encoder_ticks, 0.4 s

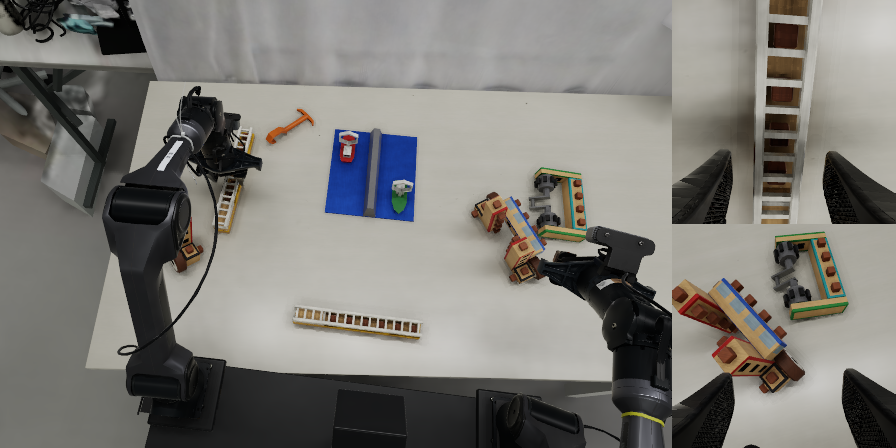R joints -14 53 -38 4 40 -6, 249 -351 230, 63 -11 -77, -17 -99 0, 62. L joints 1 126 -94 -2 64 3, 427 304 61, -2 -2 -100, -2 -100 2, 52. Camera -38 35 950, 39 3 -92, 11 -99 2
1893,2653,1621,2094,2503,1976,62,2059,3485,984,2028,2770,2082,52

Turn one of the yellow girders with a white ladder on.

1893,2653,1621,2094,2503,1976,63,2052,3481,985,2042,2763,2084,52
